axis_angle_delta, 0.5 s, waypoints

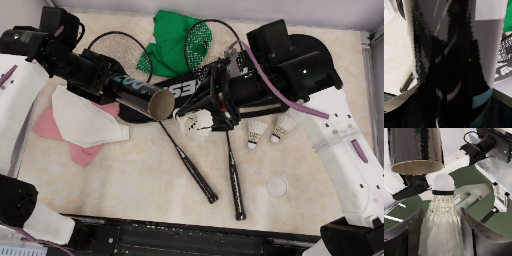R 291 23 315, -23 88 -41, -41 -47 -78, 44. L 398 227 179, 21 -23 -95, 92 -29 27, 62. Camera 149 3 776, 25 3 -97, 10 -99 -1

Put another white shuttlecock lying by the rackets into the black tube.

right position: -0.5 0.3 1.6; rotation: 0.71 -0.62 0.34 4.5; gripper: 3.9
left position: 0.0 0.0 0.0; gripper: 2.0
